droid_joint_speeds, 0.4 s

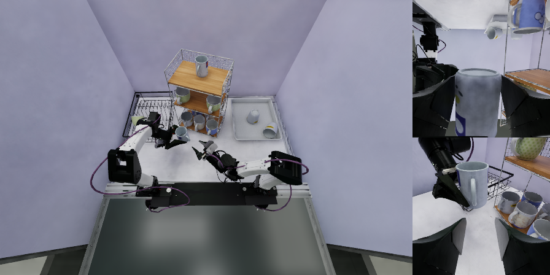R joints 73 82 27 64 27 -9, 193 48 225, 69 71 15, 70 -70 9, 49. L joints -5 82 59 -56 52 -102, 255 128 200, 4 -77 -64, 100 4 1, 63. Camera -181 -1 956, 50 0 -87, -1 -100 -1

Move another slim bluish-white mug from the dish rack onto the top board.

[0.00, -0.01, 0.01, -0.03, 0.02, 0.00, 0.47, 0.00, 0.00, 0.01, 0.00, 0.00, -0.01, 0.76]
